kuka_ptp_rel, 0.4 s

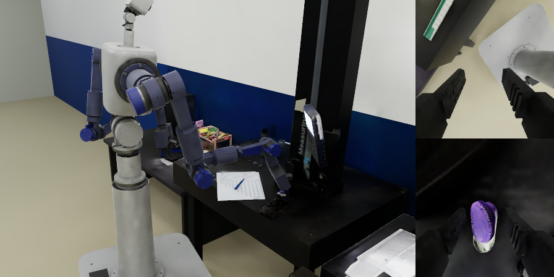R joints -67 102 91 -74 -11 65 16, 634 -205 27, 45 3 -89, -21 -97 -14, 39. L joints 94 99 -50 -122 15 110 3, 208 237 102, 12 -8 -99, -57 -82 0, 38. Base. Camera -283 -1499 845, 36 87 -34, 93 -38 0

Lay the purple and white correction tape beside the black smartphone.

R: PTP_REL {A1 -4.37, A2 0.30, A3 -0.99, A4 -14.40, A5 0.40, A6 10.05, A7 -1.76}
R: GRIP(39.9)
L: GRIP(37.9)
SET_base({forward 0.0, left 0.0, turn_left 0.06})
